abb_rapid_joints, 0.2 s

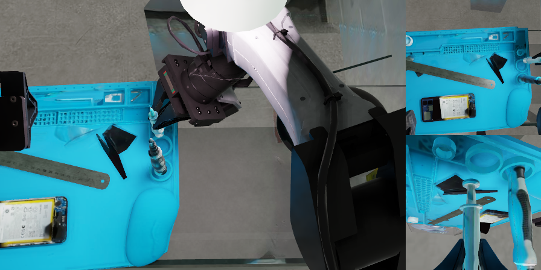R joints 19 122 99 -68 -44 84, 345 61 104, -24 65 -72, -92 -39 -5, 13. L joints 12 78 99 -85 6 10, 277 221 302, 45 -1 -89, 0 -100 2, 98. Camera 101 -1 700, 34 0 -94, -1 -100 0
T_ROB_R: MoveAbsJ [18.8,121.9,98.5,-67.7,-43.8,84.3], vmax, fine, tool0;
T_ROB_R: g_MoveTo 13.2;
T_ROB_L: MoveAbsJ [12.4,77.9,98.7,-84.5,6.3,10.2], vmax, fine, tool0;
T_ROB_L: g_MoveTo 98.2;

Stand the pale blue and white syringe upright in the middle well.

T_ROB_R: MoveAbsJ [19.1,122.8,98.4,-69.6,-45.0,85.5], vmax, fine, tool0;
T_ROB_R: g_MoveTo 0.0;
